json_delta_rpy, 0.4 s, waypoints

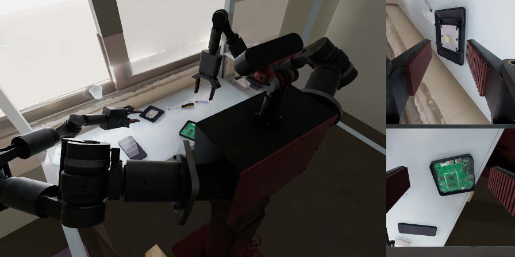R 434 -174 171, -8 25 -97, -95 -30 0, 83. L 576 134 82, 34 -74 -58, -24 53 -81, 40. Camera -310 370 912, 57 -37 -73, -55 -84 0

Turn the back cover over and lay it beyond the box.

{"done": true}
